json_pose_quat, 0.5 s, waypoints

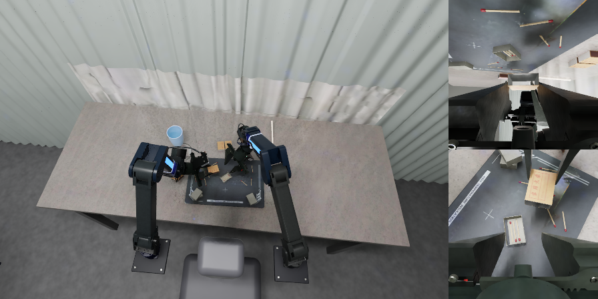R 393 -7 73, -31 50 -81, 85 52 0, 50. L 371 83 84, 26 -76 -60, 94 33 -1, 36. Camera -100 -21 1161, 48 3 -88, 6 -100 0
{"right": {"position": [0.393, -0.007, 0.073], "rotation": [0.268, -0.466, -0.830, -0.149], "gripper": 0.050}, "left": {"position": [0.371, 0.083, 0.084], "rotation": [0.365, 0.514, 0.730, -0.262], "gripper": 0.036}}

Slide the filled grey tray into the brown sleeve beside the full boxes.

{"right": {"position": [0.384, -0.012, 0.048], "rotation": [0.271, -0.416, -0.858, -0.133], "gripper": 0.051}, "left": {"position": [0.358, 0.099, 0.086], "rotation": [0.347, 0.537, 0.723, -0.261], "gripper": 0.026}}
